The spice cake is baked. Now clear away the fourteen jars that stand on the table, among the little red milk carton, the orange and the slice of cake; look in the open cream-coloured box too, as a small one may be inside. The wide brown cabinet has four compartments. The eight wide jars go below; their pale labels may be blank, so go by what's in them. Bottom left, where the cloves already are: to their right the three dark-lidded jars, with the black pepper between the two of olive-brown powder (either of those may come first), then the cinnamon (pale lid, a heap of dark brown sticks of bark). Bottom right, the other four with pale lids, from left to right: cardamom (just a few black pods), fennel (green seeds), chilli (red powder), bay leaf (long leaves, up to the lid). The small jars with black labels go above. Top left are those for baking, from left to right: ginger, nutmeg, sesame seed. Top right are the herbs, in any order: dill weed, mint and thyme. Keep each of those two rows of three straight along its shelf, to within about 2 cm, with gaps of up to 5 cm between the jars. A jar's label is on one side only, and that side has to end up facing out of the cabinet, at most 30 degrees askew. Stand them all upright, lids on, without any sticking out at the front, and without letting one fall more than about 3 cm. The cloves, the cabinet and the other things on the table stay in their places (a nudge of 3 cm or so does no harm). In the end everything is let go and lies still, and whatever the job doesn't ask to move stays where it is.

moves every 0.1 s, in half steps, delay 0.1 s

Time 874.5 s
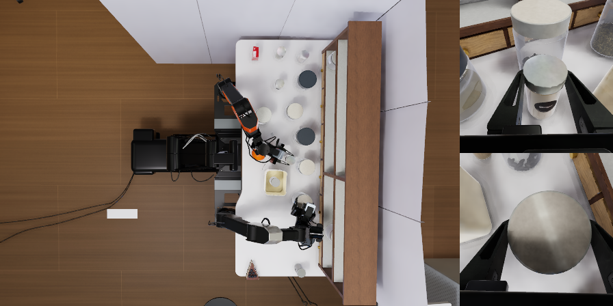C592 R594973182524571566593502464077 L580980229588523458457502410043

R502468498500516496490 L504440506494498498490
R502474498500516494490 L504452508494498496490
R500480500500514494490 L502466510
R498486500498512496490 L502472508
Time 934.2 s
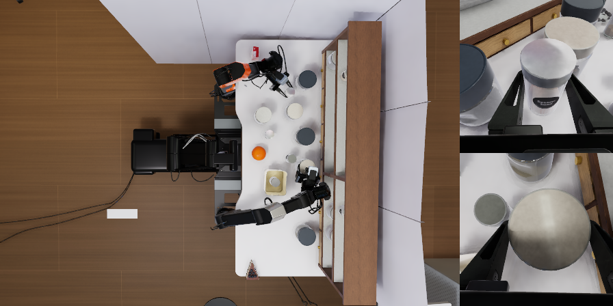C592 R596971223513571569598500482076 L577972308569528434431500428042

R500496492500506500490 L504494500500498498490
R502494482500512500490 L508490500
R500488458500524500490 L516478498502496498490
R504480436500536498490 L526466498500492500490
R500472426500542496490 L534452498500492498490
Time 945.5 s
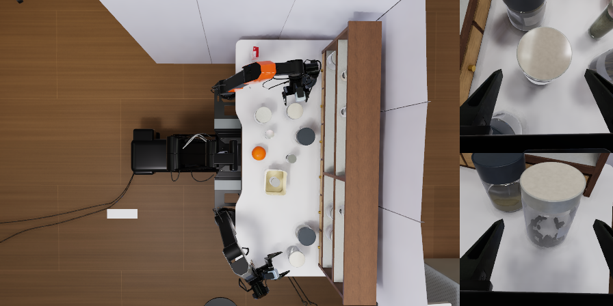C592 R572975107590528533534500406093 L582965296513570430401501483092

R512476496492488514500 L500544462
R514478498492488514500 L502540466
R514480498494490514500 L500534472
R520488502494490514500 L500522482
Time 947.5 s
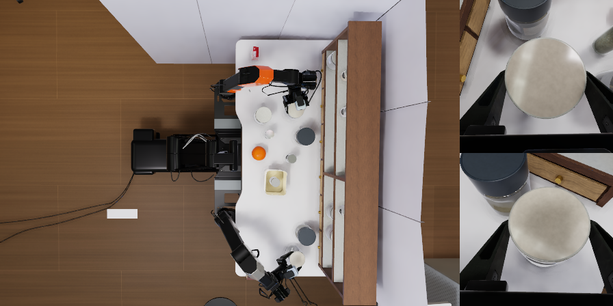C592 R585974111575550542548501412077 L582969288518571432403499474078

R502476500 L498494500500496498490
R500476500 L500494500
R500480500 L500494500
R500486500 L500494500
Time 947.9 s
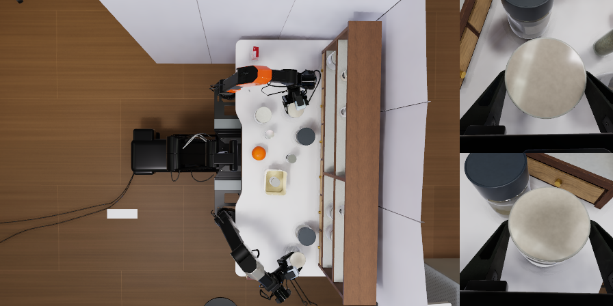C592 R585972111575551542548501412077 L582969288519571432404499472078

R500490500 L500496500
R500492502
R500492502
R500494502
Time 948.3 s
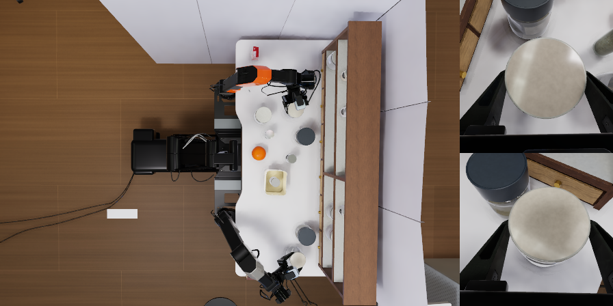C592 R585971111576550542548501412077 L582968288519571432404499472078

hold
hold
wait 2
R494498506 L500500500500494500490
R490496510500504500490 L498500502502488500490
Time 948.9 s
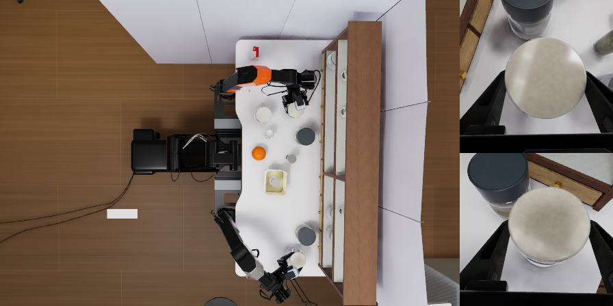C592 R585970111576550542548500412077 L582968288521571433405499470078

R478490524500510500490 L494500506502478498490
R468486536498514500490 L492498508500470498490
R460482548498518498490 L490498508500466498490
R458480554496520496490 L490500508502464498490
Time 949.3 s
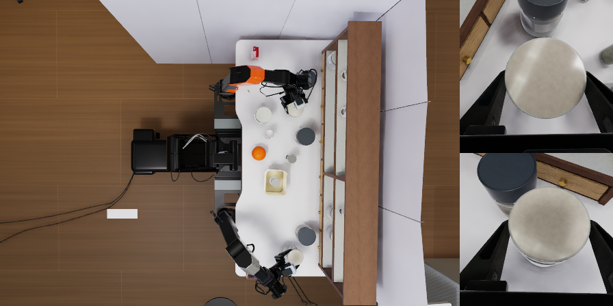C592 R580970116579551535539502408077 L582968290535571439413499450078

R458484558494520496490 L488502508502464498490
R462484562494520496490 L488500508500464498490
R468488564496522496490 L488500508500464498490
R474488568496524496490 L490502508502466498490
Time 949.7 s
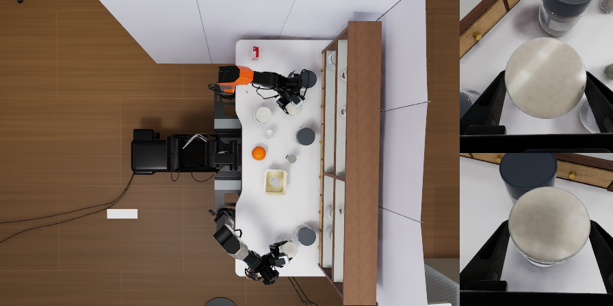C592 R574969127583551520522503403077 L580968292551571451431500428078

R484490570494524496490 L490502508502466498490
R490490572494524494490 L490502508500464498490
R498492568494520494490 L488500506500464498490
R502494564496516496490 L488500506502466498490
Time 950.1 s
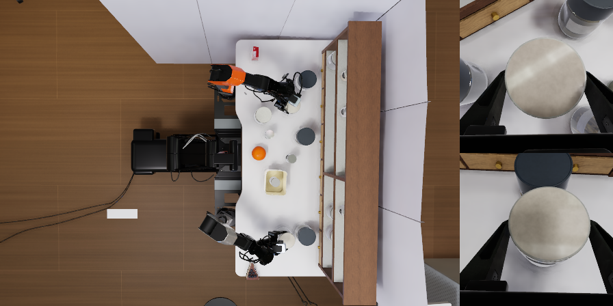C592 R572969136585552503502501400077 L579968295561571465451500413078

R508496558498514496490 L490502506502466498490
R512496556498514496490 L492502506502466498490
R514500554498516498490 L490502506502466500490
R516502554498516500490 L490502508500464500490
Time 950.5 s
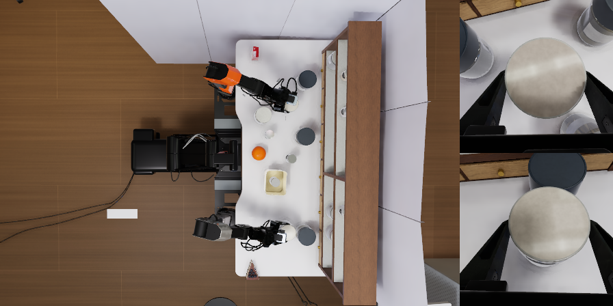C592 R573969145585550488486500401077 L577969297568571484476500403078

R520506554500514500490 L488504508502464500490
R522508552500514502490 L488506508502466500490
R520512546498512502490 L488506506502466500490
R518514540498510502490 L492506506502464500490
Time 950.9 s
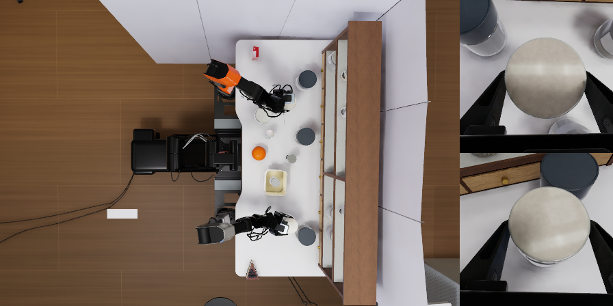C592 R576969153584549476472501404077 L574969300571570503505499400078

R514518532500510504490 L492512506504466502490
R512518528500508504490 L492514506504466502490
R508512518 L496510502504482502490
R506514508 L500510500504494502490
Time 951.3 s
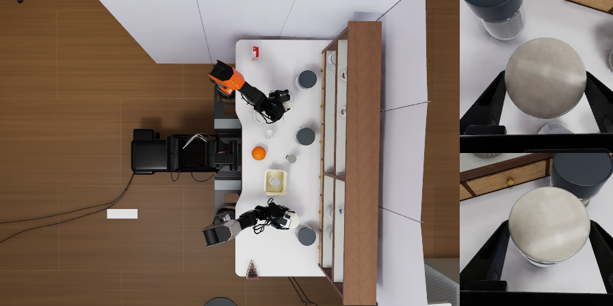C592 R578970158581550470465501406077 L573971301568571520529499404078

R504514500 L500512502502494500490
R504514500498504500490 L498514502502494500490
R500518498 L500516502
R500520502 L502516502
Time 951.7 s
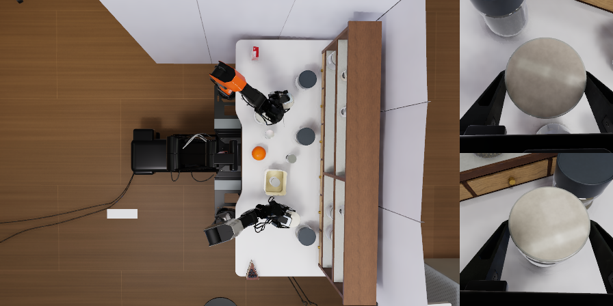C592 R579972159582549469465500406077 L572973301567571523533499406078

R500514500 L502512502
R502510498 L500510502
R502510498 L500510502
R502508498 L502506502
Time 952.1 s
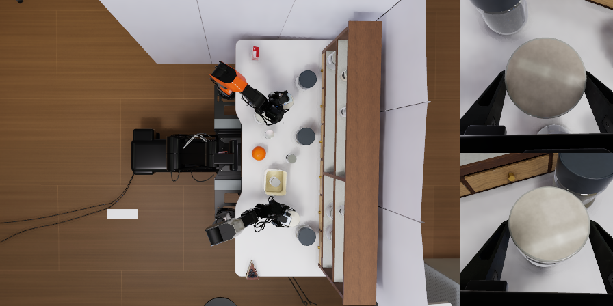C592 R579973160582549469465500406077 L572975301567571523533499406078

R500506498 L502504502
R500504498
R500504498
R500504498
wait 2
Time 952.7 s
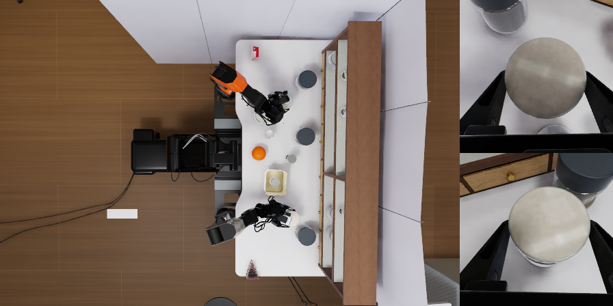C592 R579974159581550469464500407077 L572975301567571523533500406078

hold
hold
R500500500500500500517 L500500500500500500516
R500500500500500500517 L500500500500500500516
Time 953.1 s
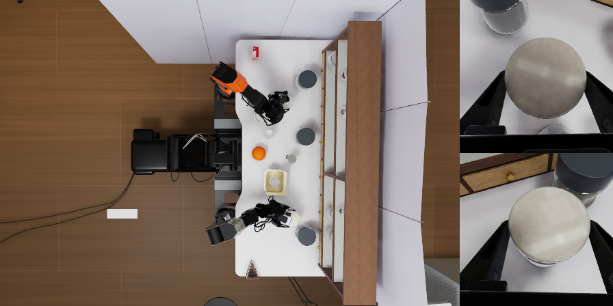C592 R579974159581550469464500407079 L573975301567570524533500406080

R496492502500500500512 L494488498500500500511
R492486502 L490476496
R482470506 L486464494
R478452510 L484456494500502500500
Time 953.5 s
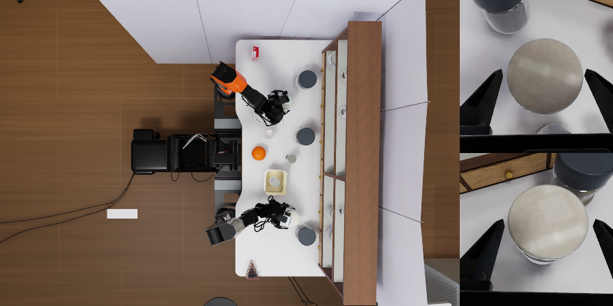C592 R577973159580551468463498407092 L571972301566571524534501406092

R478454510502486498500 L496462504498512504500
R482464506504476500500 L508470516496520508500
R482476496504472500500 L516478534496524508500
R482484488502472498500 L522482538496528506500
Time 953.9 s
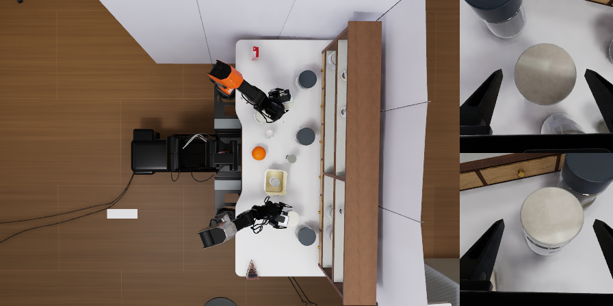C592 R575968162583552479476499403092 L571967302565574516521502402092

R482490484502472496500 L526488544496528504500
R484494482502470494500 L528492548496528504500
R484498480502472492500 L528496550498528504500
R484502478502476492500 L530496550498530502500
